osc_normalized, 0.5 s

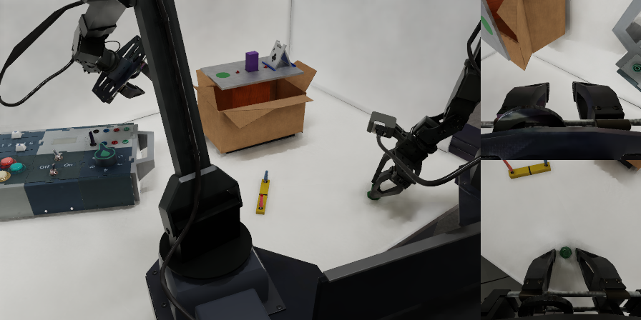R 158 -141 33, 35 35 -87, 71 -71 0, 40. L 511 262 188, 52 -56 -65, -4 74 -67, 29. Camera -395 415 586, 76 -33 -56, -39 -92 0

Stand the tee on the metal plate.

[-0.013, 0.003, -0.041, -0.009, -0.004, 0.025, -0.21, 0.000, 0.000, 0.000, 0.000, 0.000, 0.000, 0.16]
